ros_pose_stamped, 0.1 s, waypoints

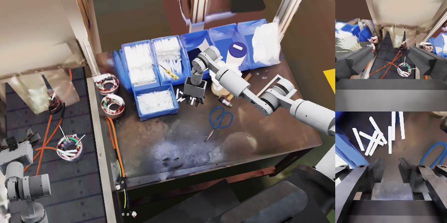R 651 -238 61, 0 0 -100, -71 -70 0, 30. L 700 477 388, 76 0 -65, -3 -100 -3, 74. Base. Camera 108 181 1506, 35 -18 -92, -46 -89 0
right_pose: {position: {x: 0.6515, y: -0.2383, z: 0.0611}, orientation: {x: 0.923, y: -0.384, z: 0.002, w: 0.001}}
right_gripper: {position: 0.0304}
left_pose: {position: {x: 0.6998, y: 0.4774, z: 0.3876}, orientation: {x: -0.907, y: 0.019, z: -0.420, w: 0.008}}
left_gripper: {position: 0.0742}
base: {forward: 0.0000, left: 0.0000, turn_left: 0.000}

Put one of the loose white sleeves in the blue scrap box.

right_pose: {position: {x: 0.6519, y: -0.2387, z: 0.0576}, orientation: {x: 0.924, y: -0.383, z: 0.003, w: 0.000}}
right_gripper: {position: 0.0266}
left_pose: {position: {x: 0.6999, y: 0.4774, z: 0.3874}, orientation: {x: -0.907, y: 0.018, z: -0.420, w: 0.009}}
base: {forward: -0.0001, left: -0.0001, turn_left: 0.001}
